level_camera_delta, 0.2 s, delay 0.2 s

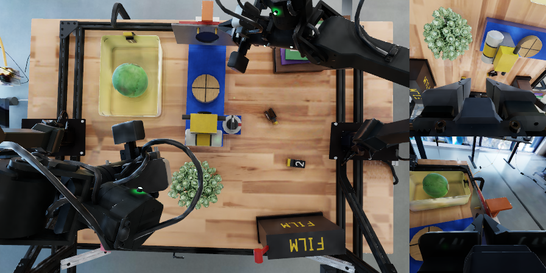R 36 521 277, -76 53 37, 32 -19 93, 0. L -95 441 -47, 40 91 9, -16 -3 99, 19. Camera 737, -2 100 3, 100 2 0

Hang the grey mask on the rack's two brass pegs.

R500500500500500500500 L504494524500498500499
